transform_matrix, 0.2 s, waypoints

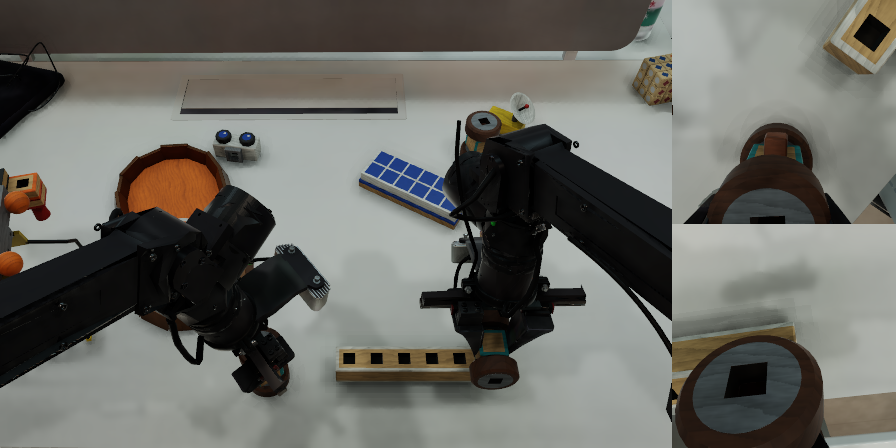R 303 -161 75, -27 -1 -96, -2 -100 1, 31. L 300 98 78, 14 -21 -97, -82 -58 0, 51. Camera -1 3 698, 61 1 -79, 0 -100 -2
right matrix: 0.963 -0.015 -0.271 0.303 -0.018 -1.000 -0.007 -0.161 -0.271 0.012 -0.963 0.075; gripper: 0.031
left matrix: 0.559 -0.816 0.144 0.300 -0.789 -0.577 -0.209 0.098 0.253 0.003 -0.967 0.078; gripper: 0.051

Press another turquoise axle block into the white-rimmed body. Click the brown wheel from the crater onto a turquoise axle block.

right matrix: 0.964 -0.012 -0.265 0.305 -0.017 -1.000 -0.017 -0.161 -0.264 0.021 -0.964 0.070; gripper: 0.018
left matrix: 0.561 -0.816 0.138 0.300 -0.791 -0.577 -0.203 0.098 0.245 0.005 -0.970 0.075; gripper: 0.039
